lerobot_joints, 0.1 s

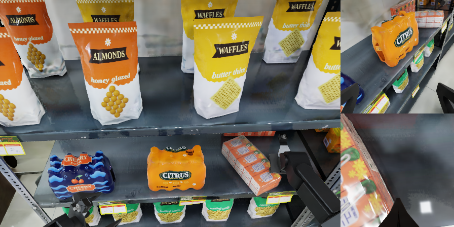R joints -31 42 32 -81 -47 -22 62, 528 -383 73, 50 -7 -86, -10 -99 2, 0. L joints -14 -48 0 122 40 -26 -25, 327 212 191, 66 -66 -35, -74 -65 -16, 99. Camera -14 29 869, 73 -1 -68, -4 -100 -2
{"right_j1.pos": -30.8, "right_j2.pos": 41.6, "right_j3.pos": 32.2, "right_j4.pos": -81.0, "right_j5.pos": -46.9, "right_j6.pos": -22.2, "right_j7.pos": 62.1, "right_grip.pos": 0, "left_j1.pos": -14.3, "left_j2.pos": -48.1, "left_j3.pos": 0.2, "left_j4.pos": 122.0, "left_j5.pos": 40.2, "left_j6.pos": -26.0, "left_j7.pos": -24.8, "left_grip.pos": 99}

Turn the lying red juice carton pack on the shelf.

{"right_j1.pos": -27.9, "right_j2.pos": 39.8, "right_j3.pos": 33.3, "right_j4.pos": -85.7, "right_j5.pos": -46.1, "right_j6.pos": -25.3, "right_j7.pos": 63.3, "right_grip.pos": 0, "left_j1.pos": -14.3, "left_j2.pos": -48.1, "left_j3.pos": 0.2, "left_j4.pos": 122.0, "left_j5.pos": 40.2, "left_j6.pos": -26.0, "left_j7.pos": -24.8, "left_grip.pos": 100}
